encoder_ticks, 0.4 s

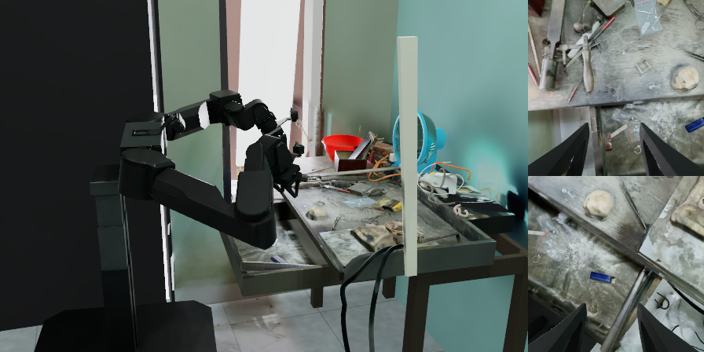R joints -80 42 67 -123 -77 -39 88, 521 -120 149, 34 26 -90, 62 -79 0, 49. L joints 94 -43 -84 121 68 78 -90, 562 191 175, 50 0 -87, 1 -100 1, 49. Torso joints 200. Base. Camera 208 -1756 806, 14 93 -34, 99 -15 0
1141,2521,2807,652,1174,1601,3052,49,3115,1564,1098,3426,2825,2936,1029,49,200,0,0,2048

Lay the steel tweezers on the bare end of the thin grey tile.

1141,2521,2807,652,1174,1601,3052,50,3115,1564,1098,3426,2825,2936,1029,50,200,20,0,2047
